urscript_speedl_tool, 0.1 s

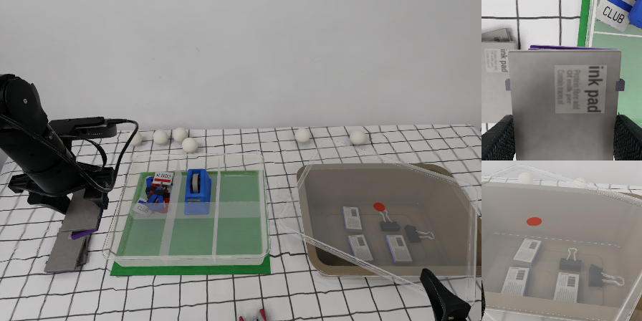R 293 401 163, -10 33 94, 99 -3 12, 100. L -270 404 292, -1 99 10, 100 0 9, 56. Camera 546, -2 73 69, 100 3 0

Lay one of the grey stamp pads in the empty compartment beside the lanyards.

speedl(in_tool([0.000, 0.000, 0.000, 0.00, 0.00, 0.00]), a=5) # right
rq_move(0) # right
speedl(in_tool([-0.003, 0.133, 0.019, -0.01, 0.03, 0.21]), a=5) # left
rq_move(129) # left
